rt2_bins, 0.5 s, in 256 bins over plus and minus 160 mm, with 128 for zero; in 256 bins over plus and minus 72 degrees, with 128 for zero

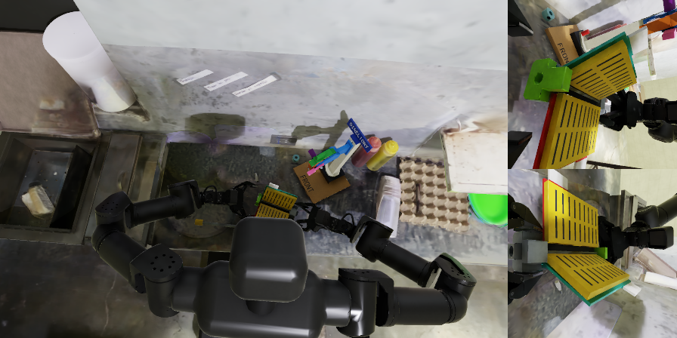R 289 -116 144, 29 85 -43, 96 -26 13, 48. L 324 17 127, 9 -93 -37, -98 -3 -17, 107. Camera 37 29 1284, 34 2 -94, 8 -100 1

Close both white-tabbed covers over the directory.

0 128 128 129 128 128 128 247 114 121 150 126 128 140 0
